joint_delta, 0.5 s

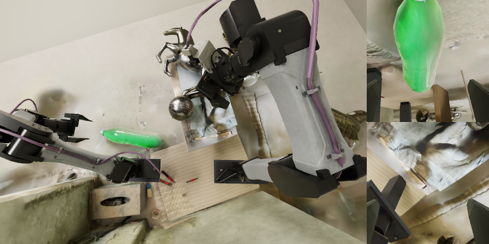R joints 23 95 107 -91 -16 -37, 256 -92 504, 6 33 -94, 89 -45 -10, 87. L joints 65 136 86 -52 9 -18, 177 513 181, 5 -25 -97, 99 -10 8, 86. Camera 73 10 962, 19 2 -98, 2 -100 -1

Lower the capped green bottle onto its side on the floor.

done
